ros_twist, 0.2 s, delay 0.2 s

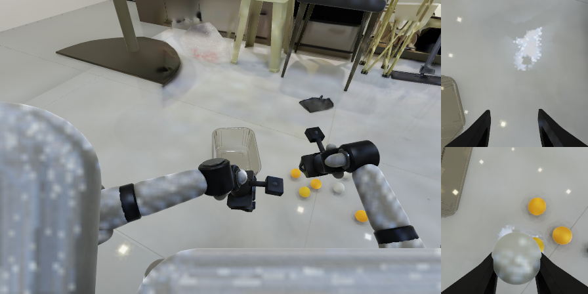R 513 -225 182, 54 13 -83, 22 -98 -1, 33. L 388 -26 175, 6 -35 -94, -98 14 -11, 45. Base. Camera 63 58 744, 69 0 -72, 0 -100 0

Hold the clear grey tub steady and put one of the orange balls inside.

right_twist: {linear: {x: 0.000, y: 0.000, z: 0.000}, angular: {x: 0.00, y: 0.00, z: 0.00}}
right_gripper: {position: 0.029}
left_twist: {linear: {x: 0.000, y: 0.000, z: 0.000}, angular: {x: 0.00, y: 0.00, z: 0.00}}
left_gripper: {position: 0.045}
cmd_vel: {linear: {x: 0.045, y: -0.006}, angular: {z: 0.07}}
